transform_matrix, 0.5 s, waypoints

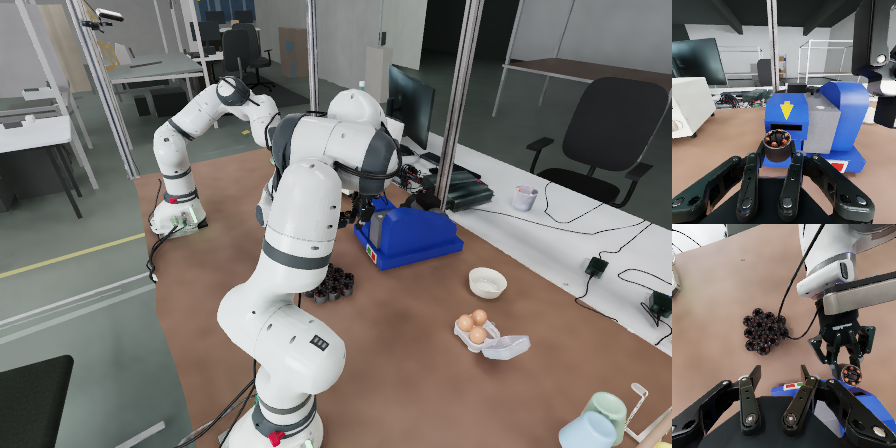R 445 -112 204, -28 9 -95, 31 95 0, 68. L 503 21 130, 95 -11 -28, -11 -99 2, 42. Camera -126 -927 853, 43 71 -55, 86 -52 0
right matrix: -0.906 0.313 -0.284 0.445 0.299 0.950 0.093 -0.112 0.298 -0.001 -0.954 0.204; gripper: 0.068
left matrix: 0.282 -0.107 0.954 0.503 -0.012 -0.994 -0.108 0.021 0.959 0.019 -0.281 0.130; gripper: 0.042

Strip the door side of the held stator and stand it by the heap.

right matrix: -0.907 0.315 -0.280 0.446 0.301 0.949 0.095 -0.111 0.296 0.002 -0.955 0.204
left matrix: 0.289 -0.125 0.949 0.510 -0.038 -0.992 -0.119 0.006 0.957 -0.002 -0.291 0.119; gripper: 0.003
